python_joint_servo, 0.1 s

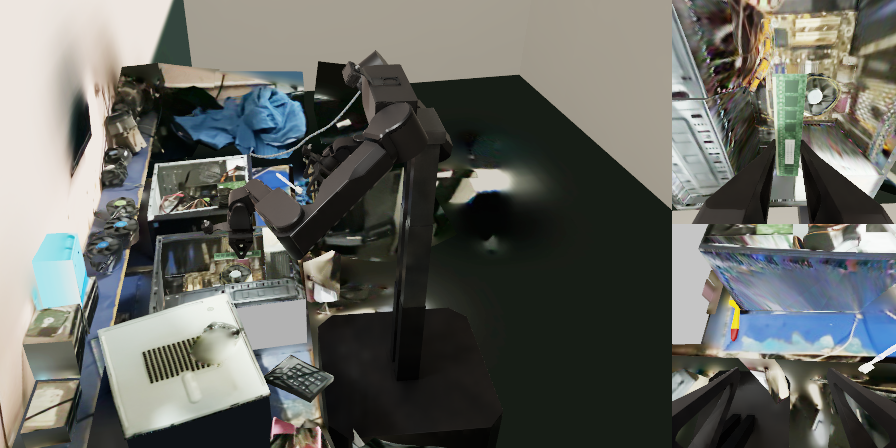R joints 39 11 -7 -128 -13 1 45, 326 -254 164, 70 4 -71, 5 -100 0, 99. L joints 61 -32 -86 99 85 67 -65, 542 153 188, 5 -2 -100, 2 -100 2, 29. Torso joints 21. Base. Camera 419 1689 1324, -8 -82 -56, -100 10 0
right.servo_j([0.677, 0.190, -0.122, -2.237, -0.229, 0.024, 0.791])
right.gripper.move(0.099)
left.servo_j([1.060, -0.561, -1.495, 1.719, 1.483, 1.166, -1.129])
left.gripper.move(0.029)
torso.move(0.021)
base.move(0.000, 0.000, 0.000)

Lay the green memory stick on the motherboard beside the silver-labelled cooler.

left.servo_j([0.981, -0.558, -1.494, 1.636, 1.473, 1.109, -1.061])
left.gripper.move(0.018)
